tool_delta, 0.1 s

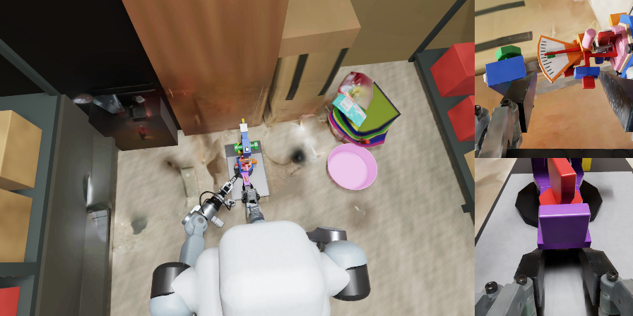R 27 1467 381, -18 46 87, 98 0 20, 30. L -24 1292 373, 59 13 80, -25 97 3, 55. Camera 1493, -1 94 34, 100 1 0

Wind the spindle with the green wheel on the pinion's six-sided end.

R503492500501501500485 L500500500500500500501
